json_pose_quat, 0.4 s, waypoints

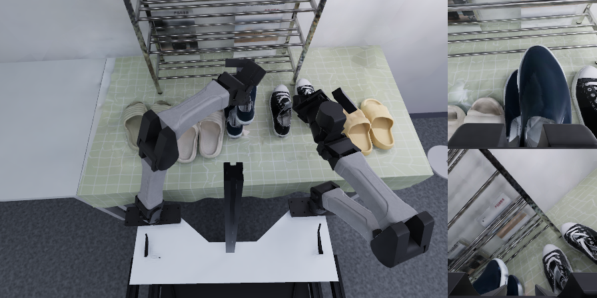R 311 -232 229, 98 -6 -18, -17 -72 -67, 38. L 371 -29 175, 72 -4 -69, -7 -100 -1, 7. Camera -190 43 879, 45 -1 -89, -5 -100 -1
{"right": {"position": [0.311, -0.232, 0.229], "rotation": [0.217, -0.708, 0.301, -0.601], "gripper": 0.038}, "left": {"position": [0.371, -0.029, 0.175], "rotation": [0.009, 0.918, -0.034, 0.395], "gripper": 0.007}}

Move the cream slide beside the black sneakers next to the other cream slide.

{"right": {"position": [0.307, -0.234, 0.201], "rotation": [0.192, -0.742, 0.287, -0.575], "gripper": 0.037}, "left": {"position": [0.372, -0.060, 0.163], "rotation": [-0.008, 0.914, -0.016, 0.405], "gripper": 0.000}}
